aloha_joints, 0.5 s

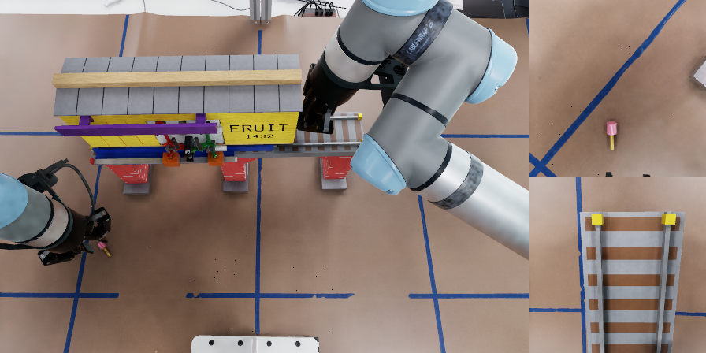R joints 46 -48 100 -93 127 -209, 508 -98 239, -1 26 -97, -100 -2 0, 21. L joints -28 -93 -123 -97 -110 -110, 304 321 106, -1 0 -100, 64 -77 0, 28. Camera 188 -17 806, 35 -1 -94, -1 -100 1
[-0.497, -1.617, -2.140, -1.698, -1.920, -1.923, 0.32, 0.795, -0.844, 1.747, -1.624, 2.224, -3.650, 0.24]

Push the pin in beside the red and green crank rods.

[-0.533, -1.596, -2.100, -1.747, -2.015, -1.928, 0.32, 0.795, -0.844, 1.747, -1.624, 2.224, -3.650, 0.00]
